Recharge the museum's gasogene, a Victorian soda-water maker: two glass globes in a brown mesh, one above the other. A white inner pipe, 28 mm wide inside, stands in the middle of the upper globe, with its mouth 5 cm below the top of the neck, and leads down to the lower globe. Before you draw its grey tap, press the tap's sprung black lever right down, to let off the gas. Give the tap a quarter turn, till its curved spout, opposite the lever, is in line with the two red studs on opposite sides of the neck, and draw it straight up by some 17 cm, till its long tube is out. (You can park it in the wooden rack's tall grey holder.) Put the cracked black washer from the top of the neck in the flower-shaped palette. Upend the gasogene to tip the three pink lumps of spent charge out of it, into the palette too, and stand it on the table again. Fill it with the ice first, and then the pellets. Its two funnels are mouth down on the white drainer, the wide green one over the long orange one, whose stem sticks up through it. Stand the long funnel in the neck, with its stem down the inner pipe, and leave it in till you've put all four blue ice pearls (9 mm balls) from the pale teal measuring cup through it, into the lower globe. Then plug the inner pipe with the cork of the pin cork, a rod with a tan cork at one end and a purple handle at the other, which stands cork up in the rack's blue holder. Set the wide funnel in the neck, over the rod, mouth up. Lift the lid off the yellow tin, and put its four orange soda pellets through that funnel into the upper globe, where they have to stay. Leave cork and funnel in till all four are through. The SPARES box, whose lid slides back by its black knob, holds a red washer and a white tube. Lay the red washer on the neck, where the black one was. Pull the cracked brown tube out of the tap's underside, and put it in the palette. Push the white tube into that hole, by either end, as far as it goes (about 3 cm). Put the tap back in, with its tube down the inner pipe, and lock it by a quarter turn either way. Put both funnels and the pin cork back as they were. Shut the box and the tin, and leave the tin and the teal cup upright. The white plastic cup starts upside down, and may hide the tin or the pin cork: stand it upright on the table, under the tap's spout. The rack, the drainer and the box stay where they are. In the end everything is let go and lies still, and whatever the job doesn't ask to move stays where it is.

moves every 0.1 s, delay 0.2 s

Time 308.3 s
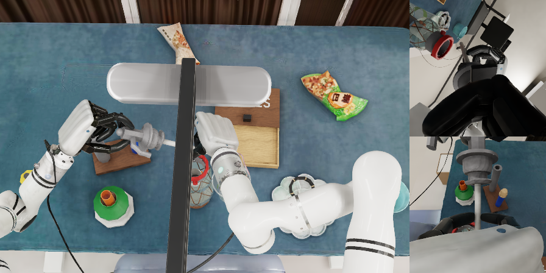C566 R486737352428569500500500600009e567678310 L461721351597521491523419553024e398703295

R498499500500500500519 L501501498
R498498500500500500508
L498499502
L499499502
hold
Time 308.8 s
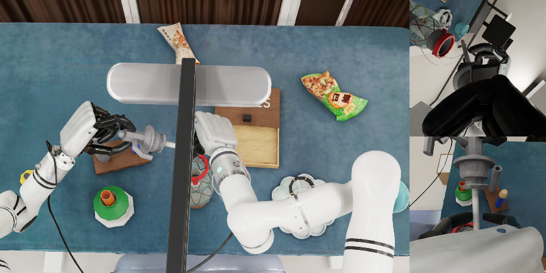C566 R486736352428569500499500600016e566677310 L462721351597522489524419553024e398703295

hold
R511490501
R522480502
R518485503504498504500
